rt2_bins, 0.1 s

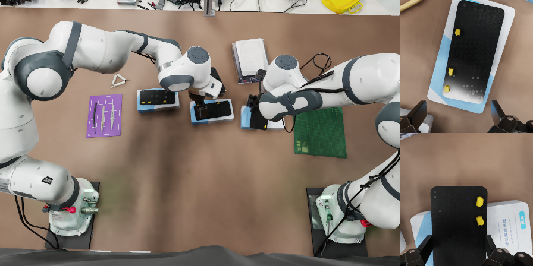R 377 -226 57, -1 2 -100, -16 -99 -2, 74. L 378 49 78, -1 1 -100, -92 -40 1, 88. Camera -150 25 1118, 36 1 -93, 3 -100 0

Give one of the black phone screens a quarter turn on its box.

0 129 128 127 128 128 134 68 129 118 125 128 128 120 0
